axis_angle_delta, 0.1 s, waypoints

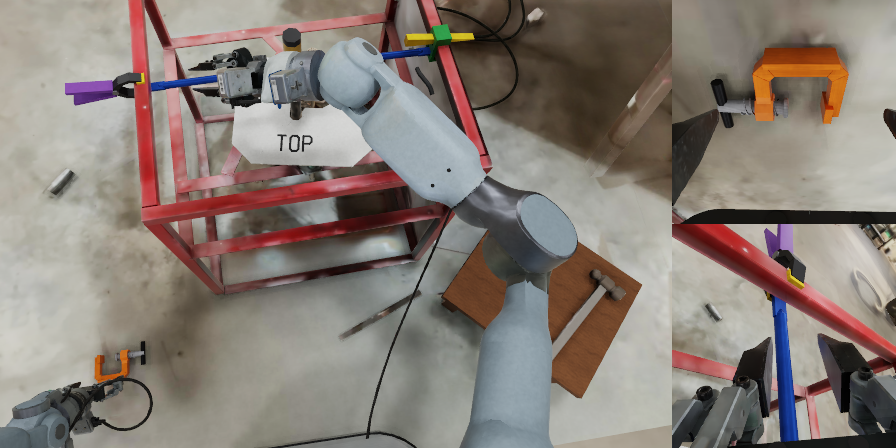R 702 111 609, 36 85 -39, 70 2 71, 32. L 258 483 80, 34 0 -94, -1 100 -1, 101. Camera 170 -26 1297, 32 -9 -94, -14 -99 5

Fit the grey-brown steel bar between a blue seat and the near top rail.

right position: 0.0 0.1 0.0; rotation: -0.76 -0.12 0.63 0.5; gripper: 3.2
left position: 0.5 0.3 -1.1; rotation: 0.82 0.01 -0.58 0.3
